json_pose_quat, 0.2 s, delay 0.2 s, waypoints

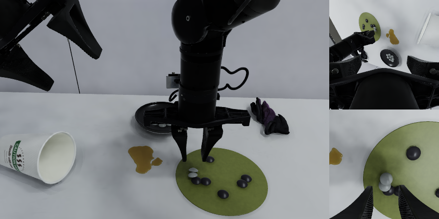R 345 -65 48, -2 -2 -100, -1 -100 2, 27. L 351 124 203, 20 -59 -78, 21 81 -55, 100. Camera 10 -10 337, 86 -1 -52, 0 -100 1
{"right": {"position": [0.345, -0.065, 0.048], "rotation": [0.009, 1.000, -0.004, -0.010], "gripper": 0.027}, "left": {"position": [0.351, 0.124, 0.203], "rotation": [0.129, 0.071, 0.941, -0.304], "gripper": 0.100}}

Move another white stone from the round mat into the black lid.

{"right": {"position": [0.350, -0.067, 0.034], "gripper": 0.028}, "left": {"rotation": [0.130, 0.071, 0.941, -0.304]}}
